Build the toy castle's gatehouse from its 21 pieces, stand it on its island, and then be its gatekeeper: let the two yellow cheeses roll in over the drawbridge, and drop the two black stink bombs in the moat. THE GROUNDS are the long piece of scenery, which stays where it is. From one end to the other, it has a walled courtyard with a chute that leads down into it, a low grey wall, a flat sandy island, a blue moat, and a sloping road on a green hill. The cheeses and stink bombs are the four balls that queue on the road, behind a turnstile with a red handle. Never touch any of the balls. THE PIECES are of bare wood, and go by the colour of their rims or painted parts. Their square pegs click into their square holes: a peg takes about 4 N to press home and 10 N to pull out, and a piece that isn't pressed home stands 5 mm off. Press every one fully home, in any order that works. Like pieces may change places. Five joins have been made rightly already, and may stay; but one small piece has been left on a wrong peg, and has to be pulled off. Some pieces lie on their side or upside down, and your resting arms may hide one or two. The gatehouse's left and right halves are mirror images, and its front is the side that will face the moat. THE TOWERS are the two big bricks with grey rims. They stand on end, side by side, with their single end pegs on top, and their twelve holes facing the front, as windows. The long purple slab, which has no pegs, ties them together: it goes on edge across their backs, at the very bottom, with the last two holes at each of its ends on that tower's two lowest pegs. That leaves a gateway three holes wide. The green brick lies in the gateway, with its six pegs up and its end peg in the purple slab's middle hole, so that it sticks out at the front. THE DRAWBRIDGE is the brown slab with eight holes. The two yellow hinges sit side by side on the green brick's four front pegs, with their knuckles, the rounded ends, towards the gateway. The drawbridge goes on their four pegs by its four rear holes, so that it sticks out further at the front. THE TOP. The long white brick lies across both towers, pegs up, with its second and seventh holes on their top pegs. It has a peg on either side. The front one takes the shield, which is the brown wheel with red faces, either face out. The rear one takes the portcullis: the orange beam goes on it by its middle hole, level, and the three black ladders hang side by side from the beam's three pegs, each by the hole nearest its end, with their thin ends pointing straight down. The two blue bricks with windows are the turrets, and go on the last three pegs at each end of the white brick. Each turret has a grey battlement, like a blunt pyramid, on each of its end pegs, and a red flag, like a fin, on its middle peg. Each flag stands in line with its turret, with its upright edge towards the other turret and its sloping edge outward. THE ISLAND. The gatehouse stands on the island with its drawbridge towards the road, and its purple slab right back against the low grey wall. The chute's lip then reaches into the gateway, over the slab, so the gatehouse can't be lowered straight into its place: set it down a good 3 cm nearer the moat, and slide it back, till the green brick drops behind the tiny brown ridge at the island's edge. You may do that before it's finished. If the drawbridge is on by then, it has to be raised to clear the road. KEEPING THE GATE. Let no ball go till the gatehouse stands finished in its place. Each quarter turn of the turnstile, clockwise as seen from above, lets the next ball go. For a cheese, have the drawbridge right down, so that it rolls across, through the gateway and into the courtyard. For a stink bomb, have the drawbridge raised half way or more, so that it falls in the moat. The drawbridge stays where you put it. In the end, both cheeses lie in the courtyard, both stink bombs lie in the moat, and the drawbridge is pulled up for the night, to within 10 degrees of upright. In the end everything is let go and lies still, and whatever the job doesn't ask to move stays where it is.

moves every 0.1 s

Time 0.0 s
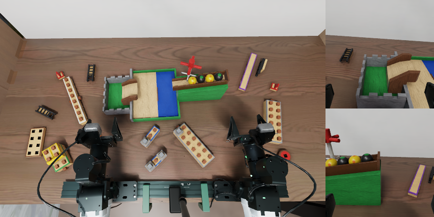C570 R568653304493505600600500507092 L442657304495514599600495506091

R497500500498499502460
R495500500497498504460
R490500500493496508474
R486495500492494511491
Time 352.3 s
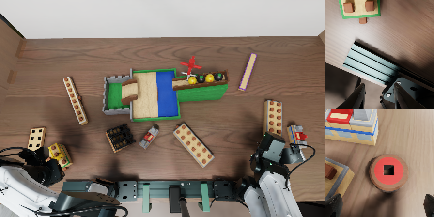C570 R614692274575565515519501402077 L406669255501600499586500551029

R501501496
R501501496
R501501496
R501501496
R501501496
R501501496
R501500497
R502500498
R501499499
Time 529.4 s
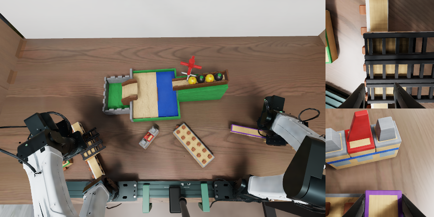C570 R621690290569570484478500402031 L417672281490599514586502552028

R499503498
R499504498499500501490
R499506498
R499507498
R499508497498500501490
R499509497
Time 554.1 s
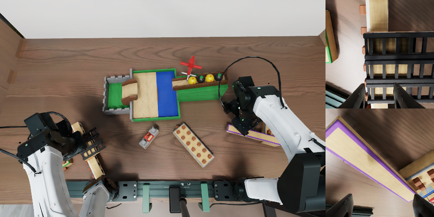C570 R581679301535593489574479564057 L417672281490599514586502552028

R487489506496471507500
R488490506496471507500
R488490506496470507500
R488490506496470507500
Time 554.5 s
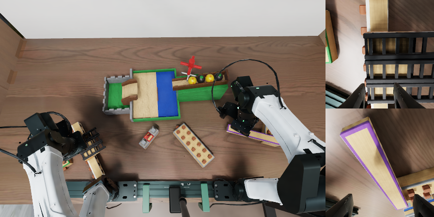C570 R578679301532594490556490582057 L417672281490599514586502552028

R488492506497470507500
R488493505497471507500
R490495505498474507500
R491498504499476506500
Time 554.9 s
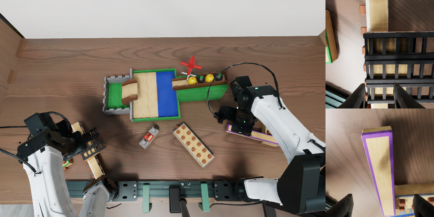C570 R576679301528596490536499593057 L417672281490599514586502552028

R493497503500483504500
R496500501501488503500
R498502500501492502500
R499504498501493501500
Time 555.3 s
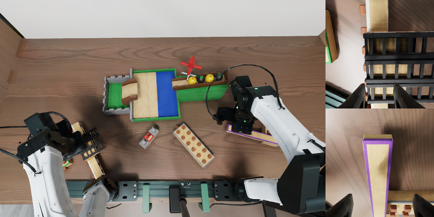C570 R575680302526596493527500596057 L417672281490599514586502552028

R500506496501495501500
R500504496501496501500
R500501497501496501500
R500499498501497501500
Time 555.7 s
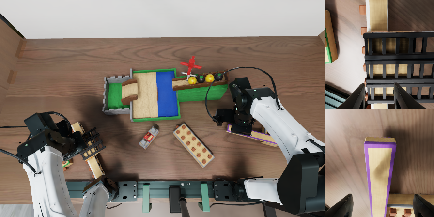C570 R575682302526596493525501597057 L417672281490599514586502552028

R500498498501497501500
R499498498501497501500
R500498498501497500500
R500498498
R500498498
R500498498
R500498498
R501498498
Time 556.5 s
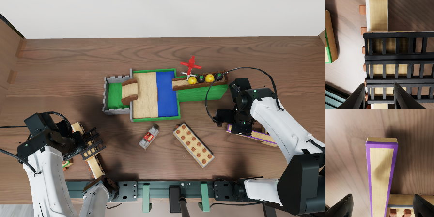C570 R575682302526596493523501597057 L417672281490599514586502552028

R500498499
hold
hold
hold
hold
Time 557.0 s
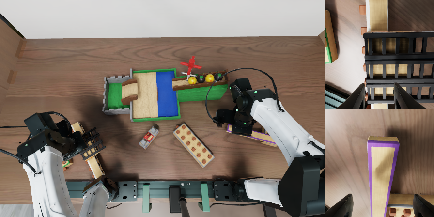C570 R575682301525596494523500597057 L417672281490599514586502552028

hold
R500500500
hold
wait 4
R498509500500502500500
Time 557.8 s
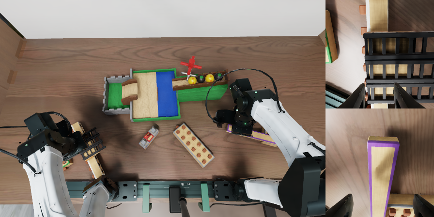C570 R575682302525597495522499597057 L417672281490599514586502552028

R497517500500503500500
R497517498499504500500
R499518496497504499500
R500518497497504499500
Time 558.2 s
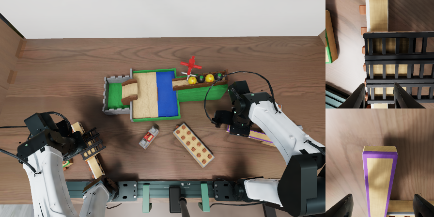C570 R574686302525597496523498597057 L417672281490599514586502552028

R500518497497504499500
R500516496497504500500
R500514496498503500500
R501514496498503500500
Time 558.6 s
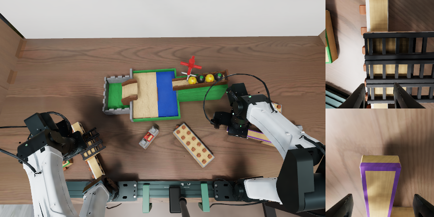C570 R574690302525597496524497597057 L417672281490599514586502552028

R502514496497503499500
R502513496497503499500
R502510496497503499500
R502507497497503500500
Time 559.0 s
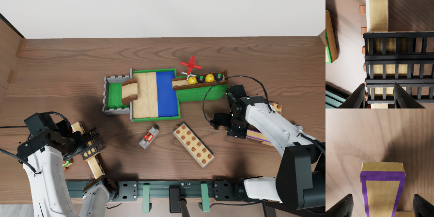C570 R574692301525597496524498597057 L417672281490599514586502552028

R501506498498503500500
R501506498498503500500
R501506498498503500500
R502506497497503499500
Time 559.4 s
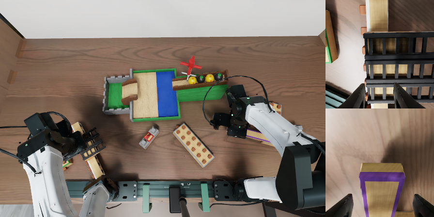C570 R574692302525597496524498597057 L417672281490599514586502552028

R502505497497503499500
R502505497498503499500
R502505498498503500500
R501505497498503500500
R501505498498503500500
R501505497498503500500
R502505498498503500500
R502505498498503499500
R501504498498503499500
R501504498498503500500
R502505498498503500500
R501505498498503500500
R501504498498503500500
R501504498498503499500
R502504498498503499500
R502504498498503500500
R502504498498503500500
R501505498498502500500
R501504498498502500500
R501504498498502500500
R501504498498502499500
R501504498498502499500
R502504498498503500500
R501505498498503500500
R501505498498503500500
R501504498498502500500
R502504498498503499500
R502504498498503499500
R502504498498503500500
R501504498498503500500
R501504498498503500500
R501504498498502499500
R502504498498503500500
R502504498498503500500
R501504498498502500500
R501504498498502500500
R501504498498502499500
R501504498498502499500
R502504498498503500500
R502505498498503500500
R501505498498503500500
R501504498498502500500
R501504498498502499500
R502504498498502499500
R501503498
R500501499499501500500
R500500500500500500500
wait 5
R500501499499501500500
R501502498498503500500
R501504498498503500500
R502505499498503500500
R502505499498503500500
R502505499498503499500
R501505499498502499500
R502505498498502500500
R502504498498503500500
R501504498498503500500
R501504498
R501504499
R502504499498502499500
R502504499498502499500
R502504498498502500500
R502504498498503500500
R501504498498502500500
R501504498
R501504498
R502504498498502500500
R502504498498502499500
R501504498
R501504499
R501504499
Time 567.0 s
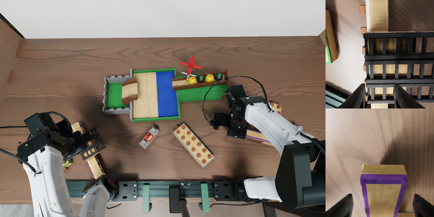C570 R574693301525597495525499597057 L417672281490599514586502552028

R502503499
R502503499
R501503499
R501503499
R502503499
R502503499
R501503499
R501503499
R501503499
R502503499
R502503499
R501502499
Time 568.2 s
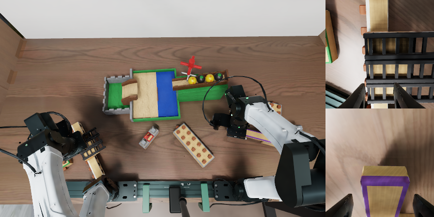C570 R574693301526597494525499597057 L417672281490599514586502552028

R501502500
R501502500
R501502500
hold
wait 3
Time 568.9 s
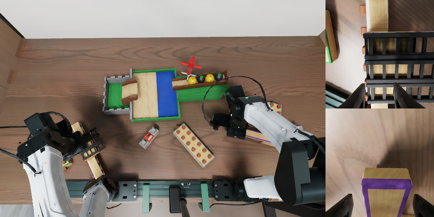C570 R574694301526596493526500597057 L417672281490599514586502552028

hold
hold
R500499501500500500460
R500499501500500500460
